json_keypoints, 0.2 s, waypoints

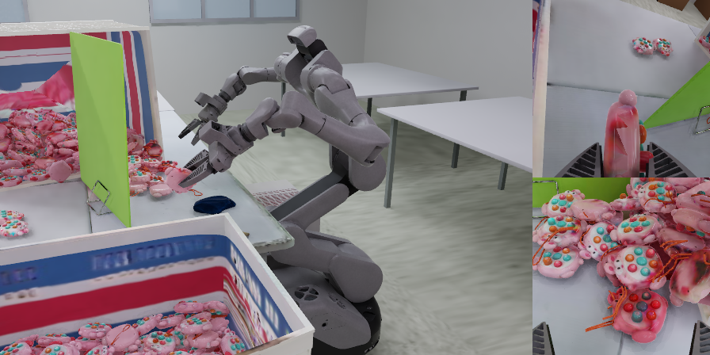R 355 -457 131, 73 18 -66, 23 -97 -1, 119. L 521 301 232, 66 -44 -61, -19 -89 42, 38. Base. Camera 793 1739 760, -33 -88 -34, -94 35 0
{"right": {"points": [266.6, -478.0, 210.1, 338.7, -389.4, 131.6, 370.4, -524.4, 130.8]}, "left": {"points": [441.1, 353.5, 305.3, 515.2, 275.5, 244.7, 526.4, 326.9, 220.1]}, "base": [0.0, 0.0, 0.000]}

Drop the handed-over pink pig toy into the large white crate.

{"right": {"points": [263.7, -492.4, 207.8, 337.2, -407.0, 126.5, 363.7, -544.4, 126.6]}, "left": {"points": [448.3, 397.8, 300.6, 533.2, 347.1, 231.7, 535.8, 365.5, 224.3]}, "base": [0.0, 0.0, 0.001]}
